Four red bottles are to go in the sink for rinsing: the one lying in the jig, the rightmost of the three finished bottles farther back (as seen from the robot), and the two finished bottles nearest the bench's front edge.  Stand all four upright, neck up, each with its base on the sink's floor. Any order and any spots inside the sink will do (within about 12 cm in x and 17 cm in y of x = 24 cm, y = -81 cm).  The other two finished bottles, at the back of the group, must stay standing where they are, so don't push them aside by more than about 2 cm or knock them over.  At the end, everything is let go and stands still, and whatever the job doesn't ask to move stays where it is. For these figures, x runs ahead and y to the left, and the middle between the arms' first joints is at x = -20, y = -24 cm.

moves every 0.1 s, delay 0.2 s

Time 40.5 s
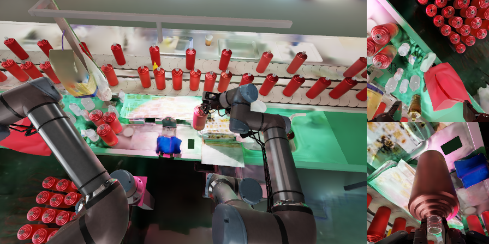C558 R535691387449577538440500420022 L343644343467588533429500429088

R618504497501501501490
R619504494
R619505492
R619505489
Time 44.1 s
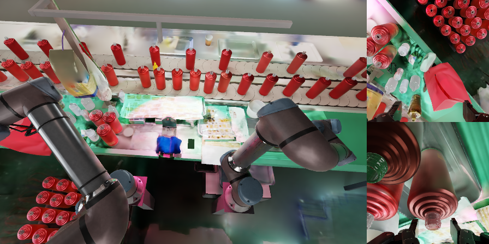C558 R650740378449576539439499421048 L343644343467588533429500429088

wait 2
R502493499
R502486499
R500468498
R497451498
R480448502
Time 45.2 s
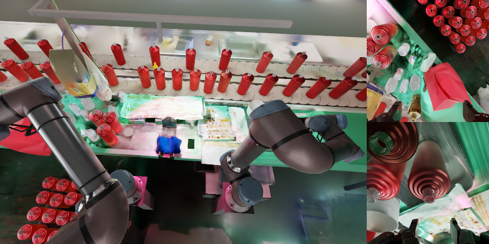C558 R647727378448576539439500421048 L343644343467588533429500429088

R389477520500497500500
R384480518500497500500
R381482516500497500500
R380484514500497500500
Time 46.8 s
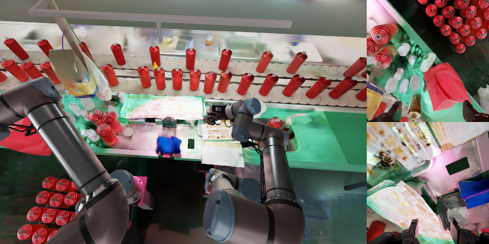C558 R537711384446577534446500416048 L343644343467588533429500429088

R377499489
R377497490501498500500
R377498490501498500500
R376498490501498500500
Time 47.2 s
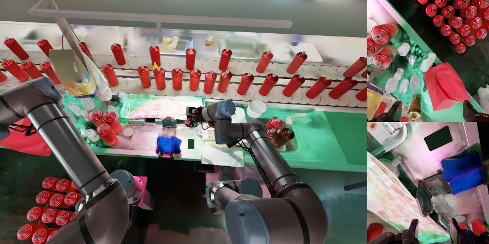C558 R508711381445577533448500414048 L343644343467588533429500429088

R376498490500498501500
R376498490500498501500
R376499490500498501500
R377499490500497500500
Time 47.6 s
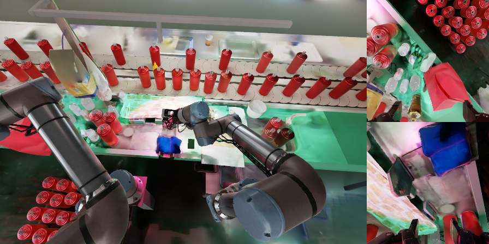C558 R478711378445577532450500413048 L343644343467588533429500429088

R377499490
R377500490
R377500491500498500500
R377503494
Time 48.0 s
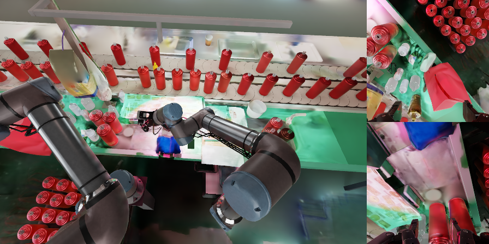C558 R449710375444577531452500412048 L343644343467588533429500429088

R377505496
R386508500
R394509502
R416509503
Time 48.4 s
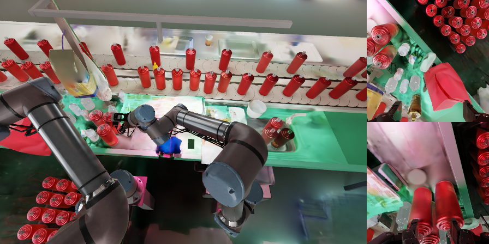C558 R419710372443577530453500412048 L343644343467588533429500429088

R435508503
R458506502
R475504502
R487503501
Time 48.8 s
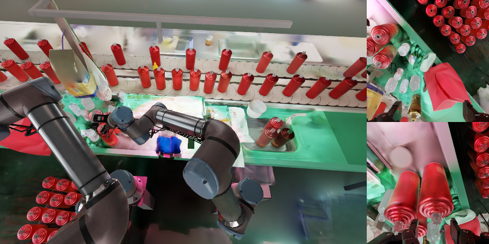C558 R397712372443577530454500411048 L343644343467588533429500429088

R494502501
R498501500
hold
hold
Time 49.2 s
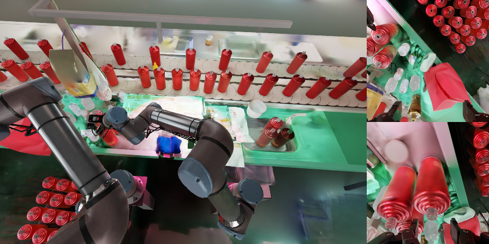C558 R393713372443577530454500411048 L343644343467588533429500429088

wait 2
R497505502
R493509505
R486517509
R480524513
R478526514
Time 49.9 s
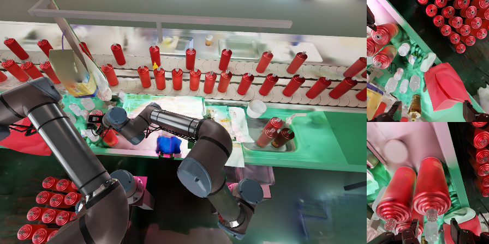C558 R392714373444577530453500412048 L343644343467588533429500429088

R479526513
R483522511
R486517508
R491512505500499501460
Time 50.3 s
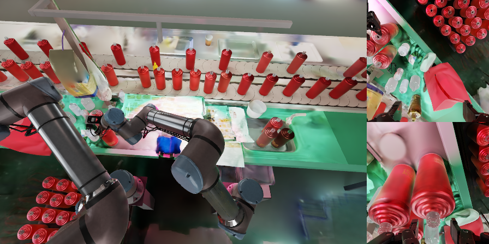C558 R387720375444577530453500412048 L343644343467588533429500429088

R494507503500499501460
R496504502500499500460
R498502501
R499501501501500500461
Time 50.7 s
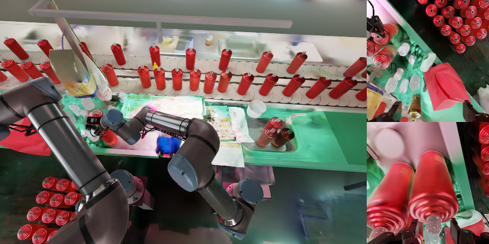C558 R385723377443577529453500411044 L343644343467588533429500429088

R499501501500500500475
R500500501500500500478
R500500501500500500478
R500500500500500500478
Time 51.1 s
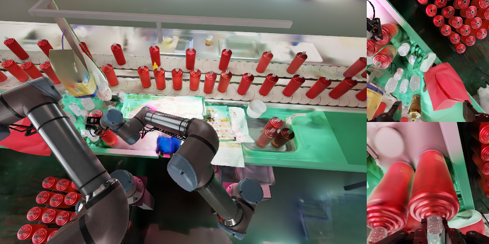C558 R384724377443577529454500411022 L343644343467588533429500429088

hold
R500494500
R500487500
R503471499
R506454498
R520436494
R532426490
R549427487
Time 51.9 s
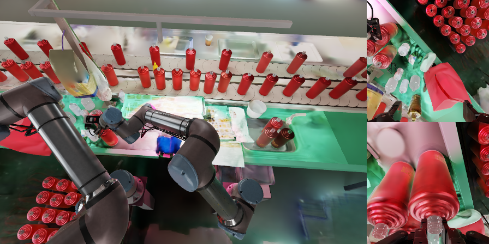C558 R385720377444578529454500411022 L343644343467588533429500429088

R563431484
R579441486
R592451489
R593461491
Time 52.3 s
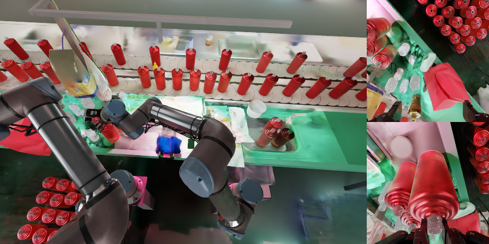C558 R395704375444577529454500411022 L343644343467588533429500429088

R590468493
R573476494
R557481495
R537487497
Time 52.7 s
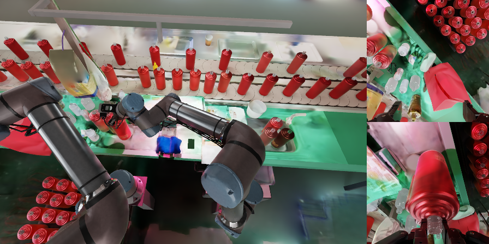C558 R417694374444577529454500411022 L343644343467588533429500429088

R522491498
R512493498
R506494499
R503495499
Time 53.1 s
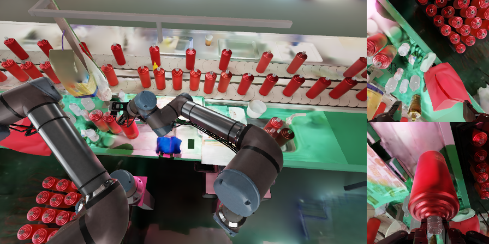C558 R427691373444577529454500411022 L343644343467588533429500429088

R501496499
R500497499
hold
hold
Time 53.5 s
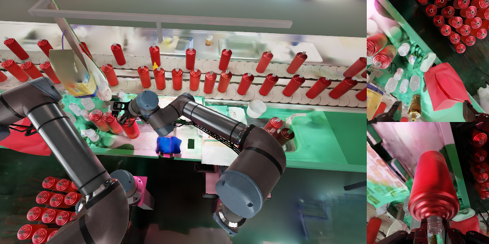C558 R429690373443577529454500411022 L343644343467588533429500429088

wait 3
R507500501
R515500503
R537500505500501500490
R558499507500502500490
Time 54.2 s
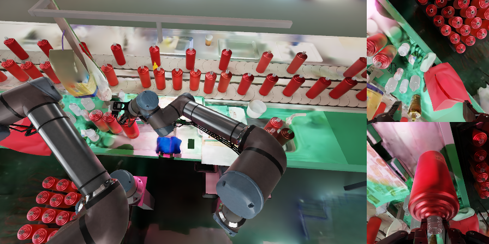C558 R429690373443577530454500411022 L343644343467588533429500429088

R581499510500503500490
R599499511500504500490
R611499513500504500490
R618500513500504500490
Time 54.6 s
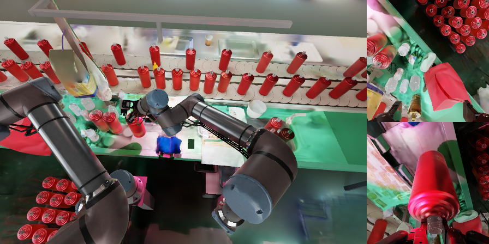C558 R441689375443577530452500412022 L343644343467588533429500429088

R621501513500504500490
R623502514500504500490
R623503514500504500490
R623503514500504500490
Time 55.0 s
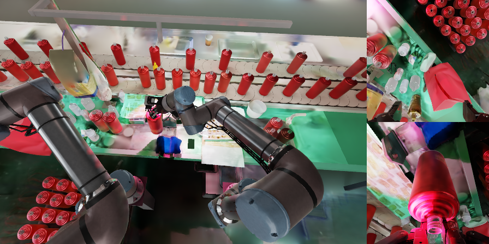C558 R469689380444577533449500414022 L343644343467588533429500429088

R623504515500504500490
R623505515500504500490
R622505516500504500490
R622506516500504500490
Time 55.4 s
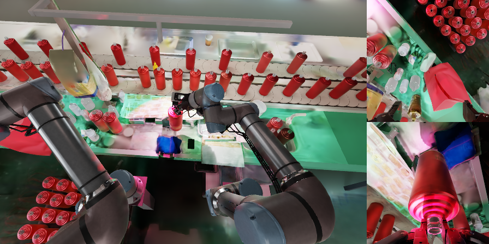C558 R499689386446577535447500416022 L343644343467588533429500429088

R622506517500504500490
R622506517500504501490
R622506517500503501490
R623505517500503501490
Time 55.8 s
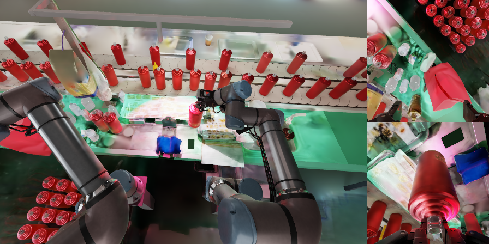C558 R528690391447577536444501417022 L343644343467588533429500429088

R623505516500503501490
R624506515500503501490
R624505512500503501490
R624505509
